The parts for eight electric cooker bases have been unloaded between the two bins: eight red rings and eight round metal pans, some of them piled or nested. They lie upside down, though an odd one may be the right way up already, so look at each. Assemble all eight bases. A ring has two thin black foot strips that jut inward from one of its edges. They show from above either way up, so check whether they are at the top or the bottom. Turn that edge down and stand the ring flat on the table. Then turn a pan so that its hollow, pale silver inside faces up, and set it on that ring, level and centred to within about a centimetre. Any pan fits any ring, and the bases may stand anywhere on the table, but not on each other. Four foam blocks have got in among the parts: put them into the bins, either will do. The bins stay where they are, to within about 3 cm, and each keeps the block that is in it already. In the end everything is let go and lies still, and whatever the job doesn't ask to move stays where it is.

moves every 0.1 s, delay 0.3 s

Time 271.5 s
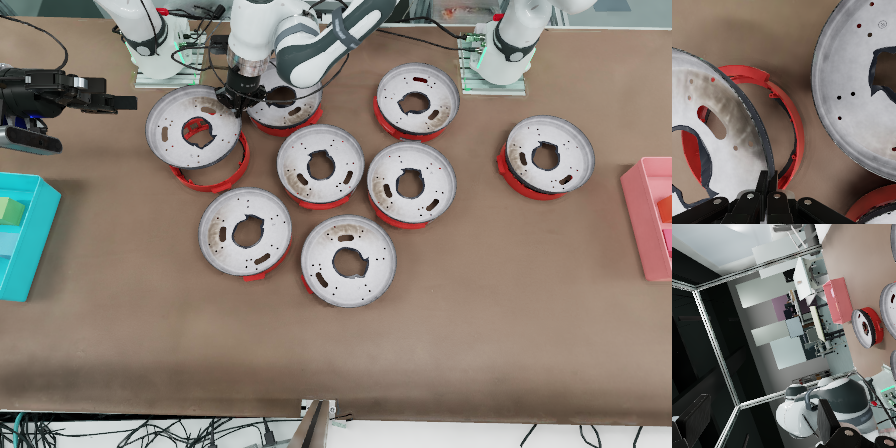C571 R415637354600500498501594534087e358594467 L433726405470595491590532530004e564630439

hold
hold
hold
hold
hold
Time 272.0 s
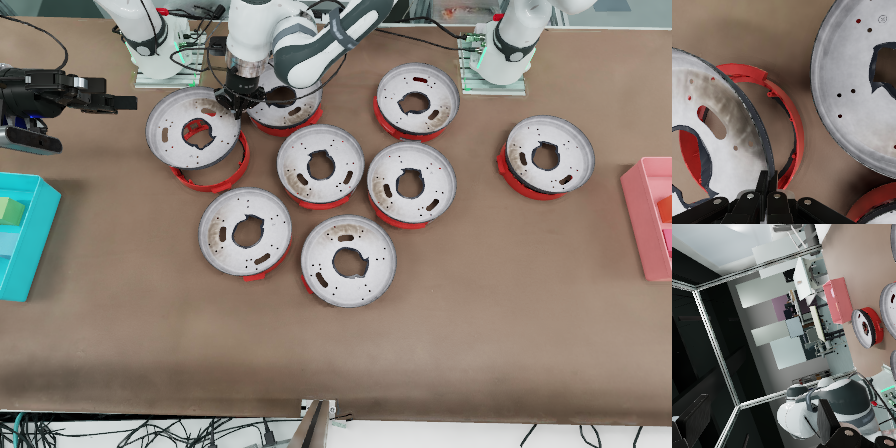C571 R415637354600500498501594534087e358594467 L432728405471595491591531529004e563631439

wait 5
L500510499
L498521499500500502497
L497539499
L495554499500500503497
L496555500500499503497
L496550501500499503497
L496536502500498503497
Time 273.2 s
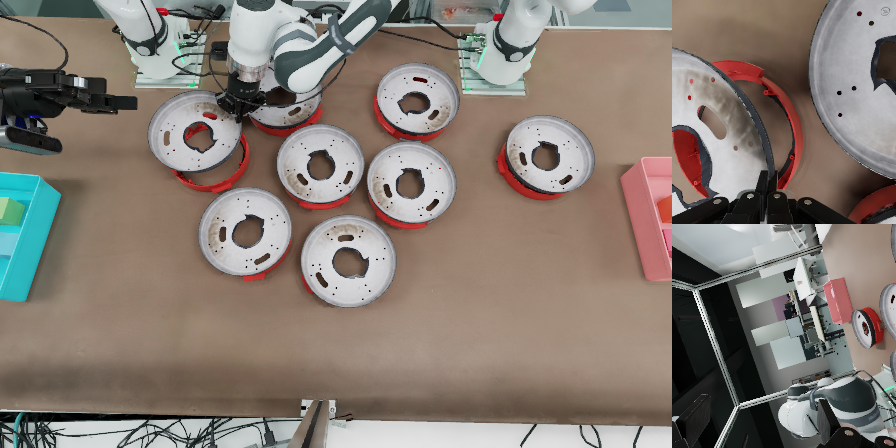C571 R415637354600500498501594534087e358594467 L432733404471595490591531528004e562633439

L495523501500498502497
L496511501
L497504500500497501497
L497501499
L497500499
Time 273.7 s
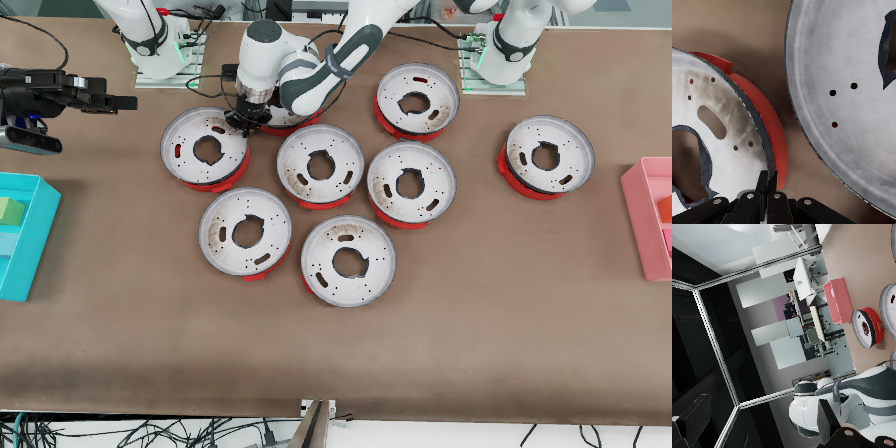C571 R415637354600500498501594534087e358594467 L433750404470595491591531527004e558641437

L497501499
L497501500
L497501500
L497501500
L497500500500499501522
L497500500500500501522
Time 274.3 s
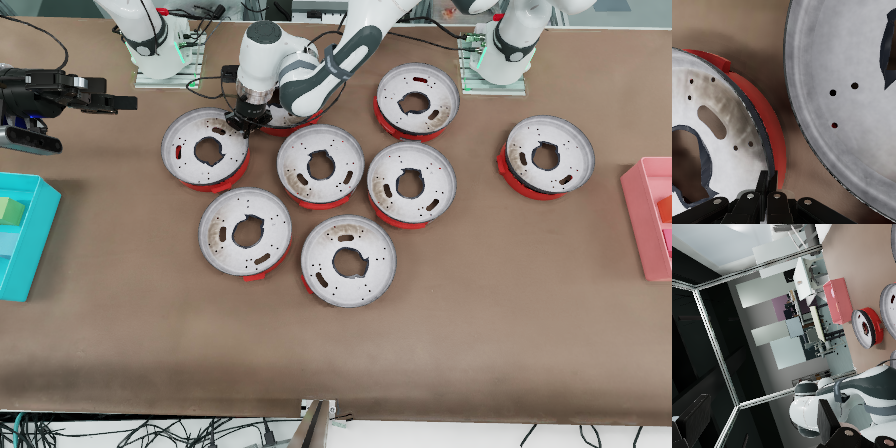C571 R415637354600500498501594534087e358594467 L433750404471595491591531528004e558642437

L498500499500500501522
L501503500500500500511
L506494502
L510484503
L523464503502497499500
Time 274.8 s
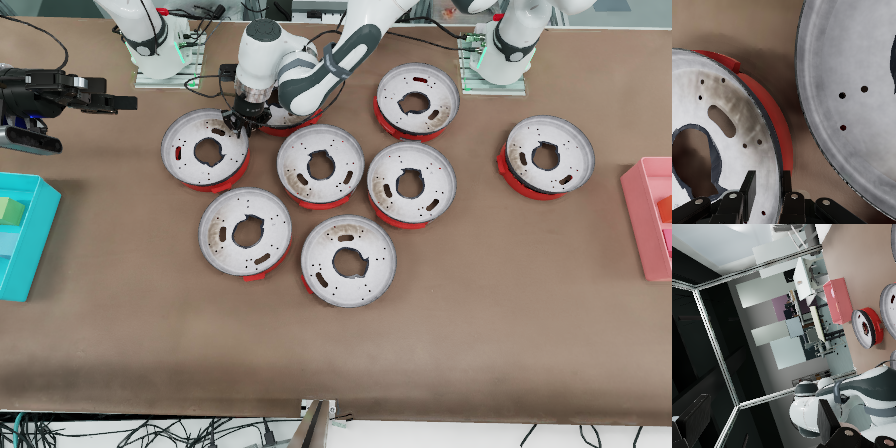C571 R415637354600500498501594534087e358594467 L431749404469595490590532529025e558641437

L537446502503494498500
L562436499507485497540
L583433496510478495540
L601439493513471494540
L610446493514468493540
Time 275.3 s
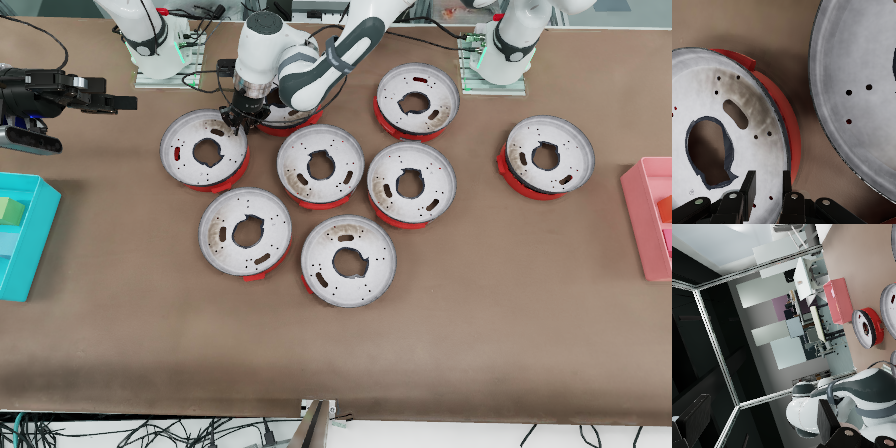C571 R415637354600500498501594534087e358594467 L432741402467594489588534533025e561636437

L613454494514466493540
L613459495514467494527
L611463496513467494516
L610465496513468495500
L608467495512468495500
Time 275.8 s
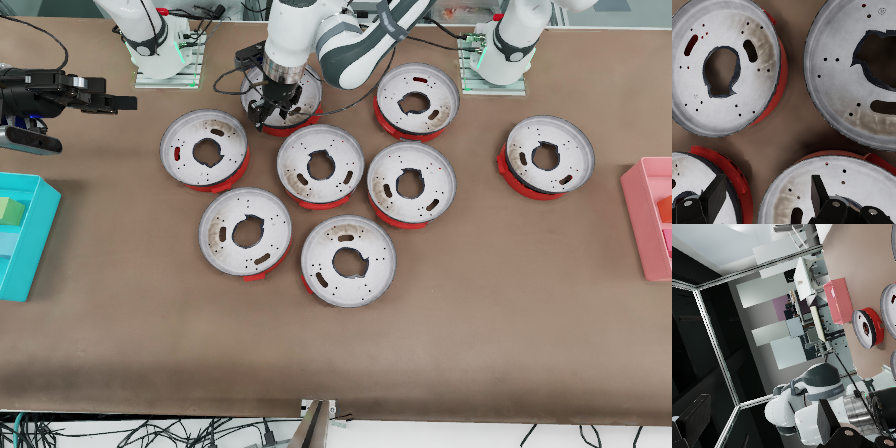C571 R415636354600500498501594534087e358594467 L459718393474596490569526568078e580614441

L607467494511469495500
L606468493510469495500
L605469493509469495500
L603470494509468496500
L601472495509468496500
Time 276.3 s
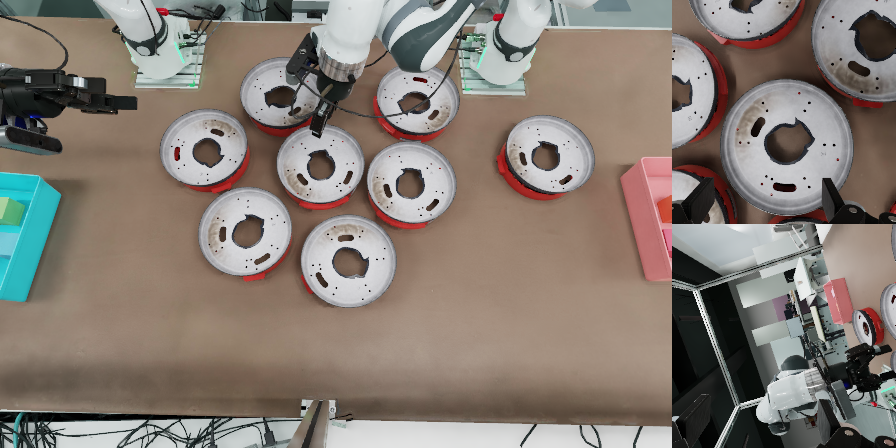C571 R415637354600500498501594534087e358594467 L493704383482598493535513593088e599600451

L599473496509467496500
L597474496509466497500
L595475496509463497500
L593475496509461497500
L588478497508461496500
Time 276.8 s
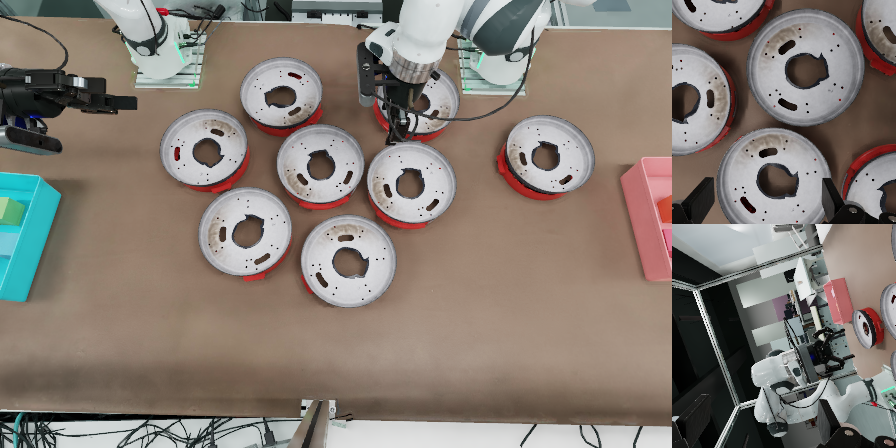C571 R415637354600500498501594534087e358594467 L528692372490599494494505600088e613595462

L583479497507462496500
L566484500505469496500
L552487502504476496500
L531493508504487497500
L516497512503494498500
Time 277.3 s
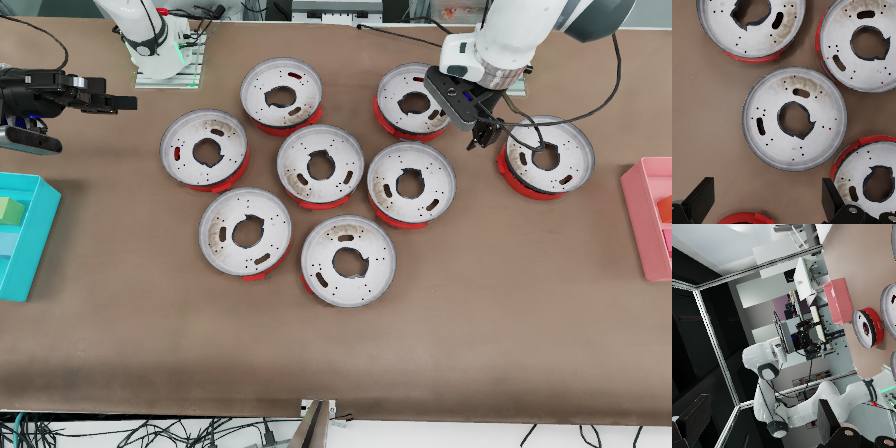C571 R415637354600500498501594534087e358594467 L558682364496600497450500586088e620593469

L507499514503499498500
L505500515503500498500
L505500515503501498500
L504500514503501498500
L503499512
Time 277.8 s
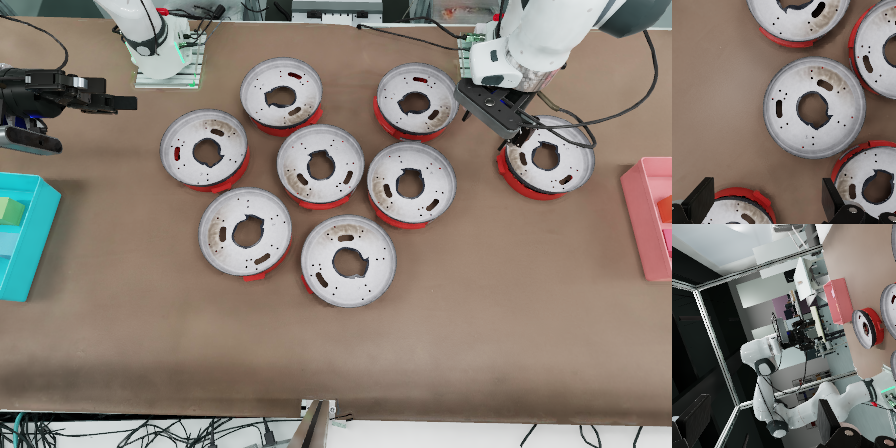C571 R415637354600500498501594534087e358594467 L570679361498600498432500574088e622593470

L502499509
L502500505
L502501503
L503502501
L502503501
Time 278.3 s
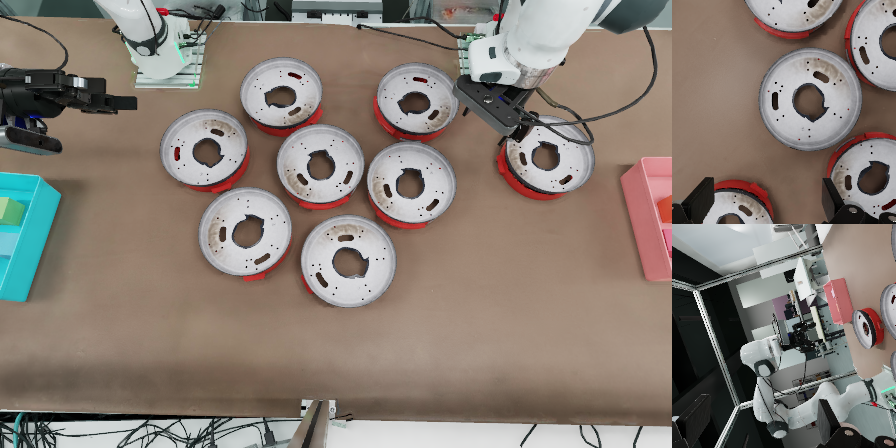C571 R415637354600500498501594534087e358594467 L571679364500600501433499574088e622593471

L502503501
L501502501
hold
hold
hold
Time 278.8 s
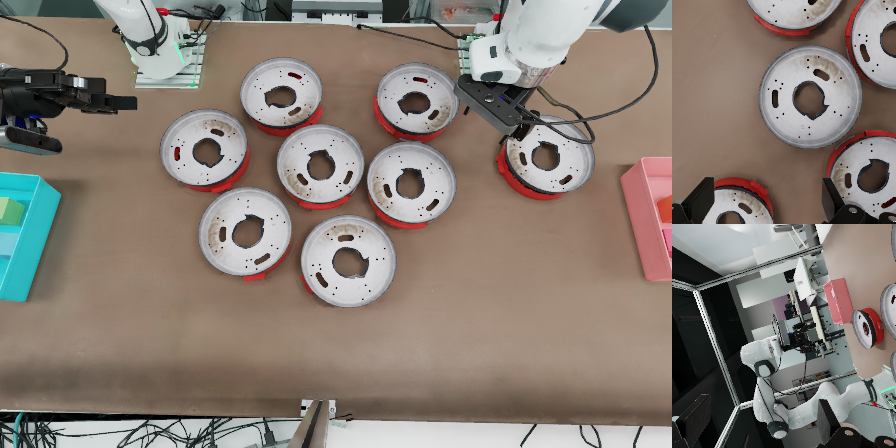C571 R415637354600500498501594534087e358594467 L572679365500600501433499574088e622593472

L499500498
L499500498
L499501498
L499501498
hold
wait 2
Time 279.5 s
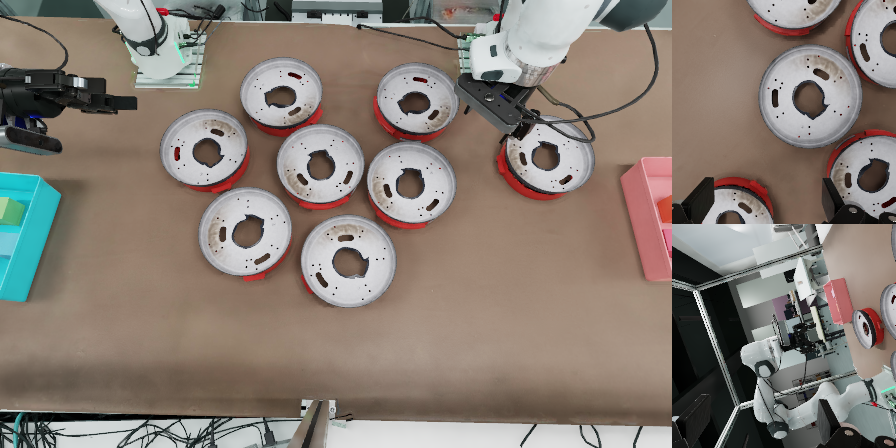C571 R415637354600500498501594534087e358594467 L572679365500600501433499574088e622593472

hold
hold
hold
hold
hold
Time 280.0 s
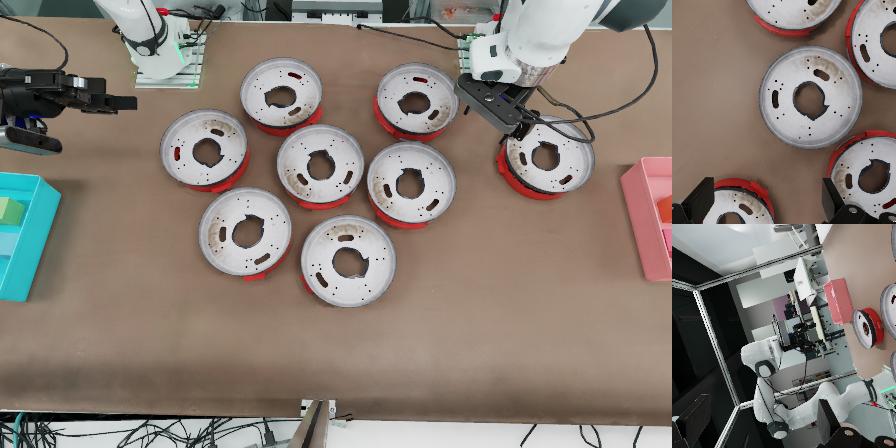C571 R415637354600500498501594534087e358594467 L572679365500600501433499574088e622593472

hold
hold
hold
hold
hold
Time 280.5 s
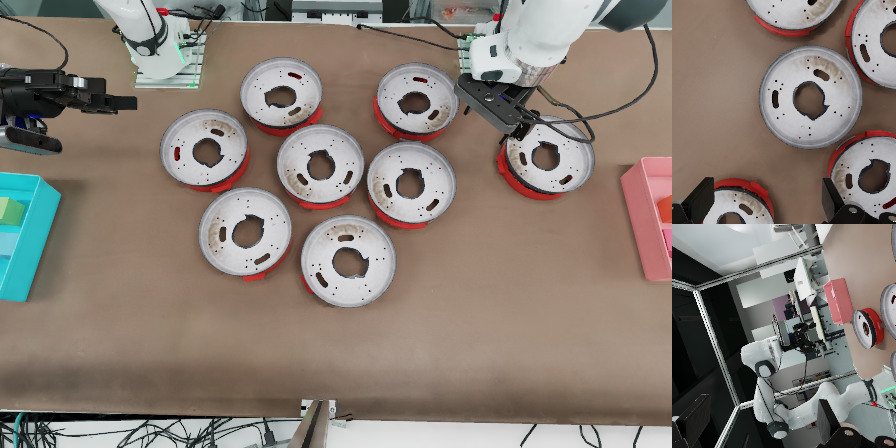C571 R415637354600500498501594534087e358594467 L572679365500600501433499574088e622593472

hold
hold
hold
hold
hold
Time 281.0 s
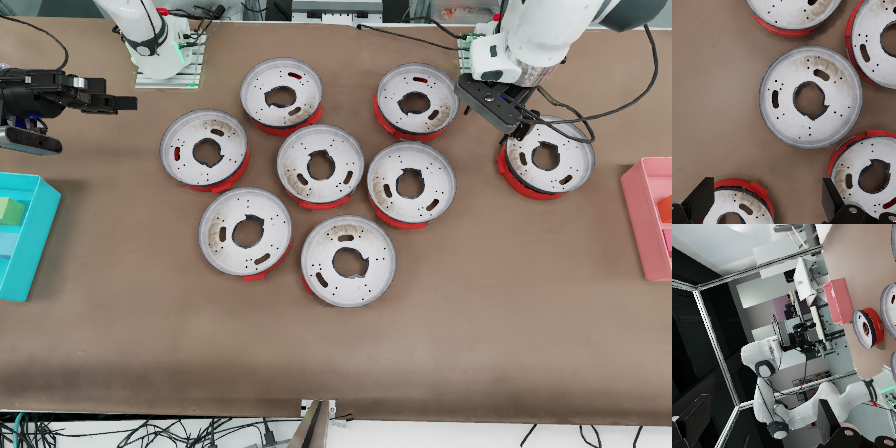C571 R415637354600500498501594534087e358594467 L572679365500600501433499574088e622593472

done
